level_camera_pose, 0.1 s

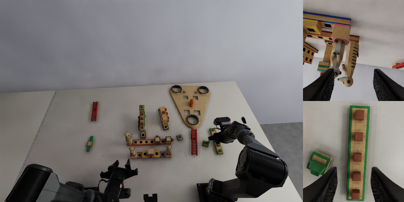R 350 819 366, -3 97 25, 100 0 9, 42. L -157 769 227, 5 60 80, -99 13 -4, 50. Camera 887, -2 79 62, 100 3 0
R588705341497597525600500509042 L461692307505560580401513496050

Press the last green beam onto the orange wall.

R588704342499596526600499506041 L461692307505560580401513496049
